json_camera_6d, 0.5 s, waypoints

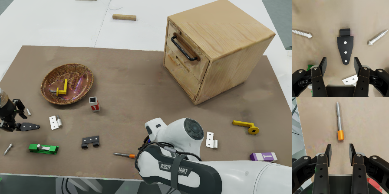R -24 236 809, -46 43 78, 25 -78 58, 34. L -567 121 890, 5 60 80, 7 -80 60, 60. Camera 862, 0 -57 -82
{"right": {"position": [-0.024, 0.236, 0.809], "rotation": [-0.849, -0.462, -0.255, 0.250, -0.777, 0.578], "gripper": 0.034}, "left": {"position": [-0.567, 0.121, 0.890], "rotation": [-0.996, -0.028, 0.087, 0.074, -0.800, 0.595], "gripper": 0.060}}

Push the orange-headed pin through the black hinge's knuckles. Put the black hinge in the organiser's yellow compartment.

{"right": {"position": [-0.037, 0.242, 0.820], "rotation": [-0.846, -0.441, -0.300, 0.218, -0.799, 0.561], "gripper": 0.034}, "left": {"position": [-0.591, 0.114, 0.907], "rotation": [-1.000, -0.020, 0.015, 0.025, -0.816, 0.577], "gripper": 0.061}}
